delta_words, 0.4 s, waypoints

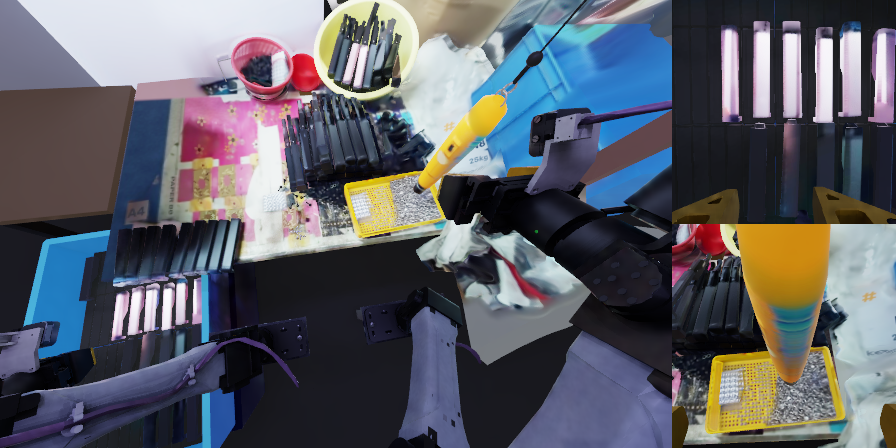R 229 262 175, -11 54 83, 99 -1 14, 93. L -491 574 -91, -5 93 37, 98 -3 21, 32. Camera 565, 7 93 35, 100 -8 0

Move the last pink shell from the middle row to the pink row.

R right 0 L right 6 up 28 near 1 cw 1 close 1
